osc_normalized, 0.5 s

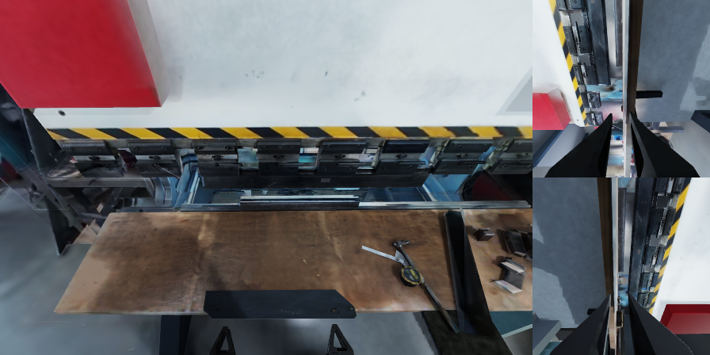R 347 -142 12, 100 0 0, 0 0 100, 26. L 341 181 12, 100 0 -1, -1 1 -100, 25. Base. Camera 156 59 831, 72 0 -70, 0 -100 0

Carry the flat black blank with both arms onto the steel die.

[0.164, 0.009, -0.046, 0.000, -0.008, -0.001, 0.44, 0.185, 0.008, -0.024, -0.009, -0.016, 0.004, 0.43, 0.000, 0.000, 0.000]
